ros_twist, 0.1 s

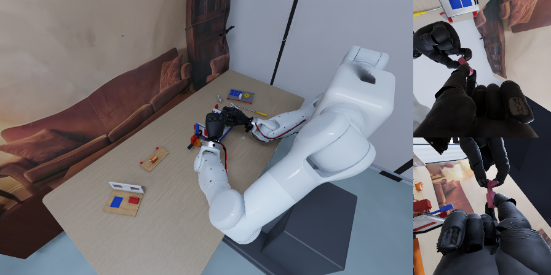R 399 -2 258, 27 44 85, -93 -10 35, 12, tips 13 -137 185, 8 -159 187, -6 -136 119, 4 -135 105, 26 -135 103. L 391 32 264, -2 -95 -31, 38 -30 87, 8, tips 24 143 185, 22 163 182, -2 143 106, 14 142 90, 40 133 86. Camera 75 610 843, 39 -54 -75, -81 -59 0

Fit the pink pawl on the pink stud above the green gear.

right_twist: {linear: {x: 0.000, y: 0.000, z: 0.000}, angular: {x: 0.00, y: 0.00, z: 0.00}}
right_gripper: {position: 0.000}
right_thumb: {thumb_x: 0.000, thumb_y: 0.000, thumb_z: 0.000}
right_index: {index_x: 0.000, index_y: 0.000, index_z: 0.000}
right_middle: {middle_x: 0.000, middle_y: 0.000, middle_z: 0.000}
right_ring: {ring_x: 0.000, ring_y: 0.000, ring_z: 0.000}
right_little: {little_x: 0.000, little_y: 0.000, little_z: 0.000}
left_twist: {linear: {x: 0.005, y: 0.007, z: 0.000}, angular: {x: 0.00, y: 0.00, z: 0.00}}
left_gripper: {position: 0.026}
left_thumb: {thumb_x: -0.006, thumb_y: -0.009, thumb_z: 0.006}
left_index: {index_x: 0.000, index_y: 0.000, index_z: 0.000}
left_middle: {middle_x: 0.000, middle_y: 0.000, middle_z: 0.000}
left_ring: {ring_x: 0.000, ring_y: 0.000, ring_z: 0.000}
left_little: {little_x: 0.000, little_y: 0.000, little_z: 0.000}
